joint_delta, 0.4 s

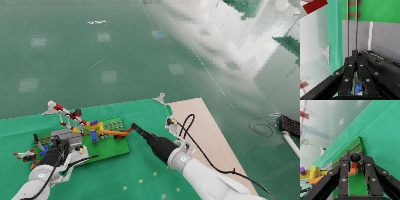R joints 48 -59 -52 55 16 -11 -4, 600 -142 92, 82 39 -42, -12 -61 -79, 18. L joints -71 74 100 -59 14 -42 68, 620 144 38, 77 -5 -63, -63 -4 -77, 0. Camera 231 -48 742, 59 -23 -77, -24 -97 9

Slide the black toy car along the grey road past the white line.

R500500500500500500500494 L530479471439517457523500
